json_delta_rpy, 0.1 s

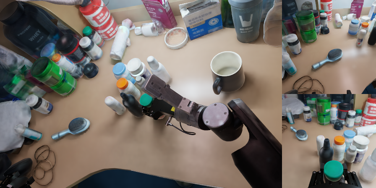R 401 -50 129, 62 73 -29, 77 -64 0, 41. L 263 414 143, 74 -35 -57, -43 -90 0, 69. Camera 74 -235 706, 51 29 -81, -13 -91 -40

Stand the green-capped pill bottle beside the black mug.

{"right": {"position": {"x": -0.4, "y": -0.3, "z": 1.0}, "grip": 0.00}}
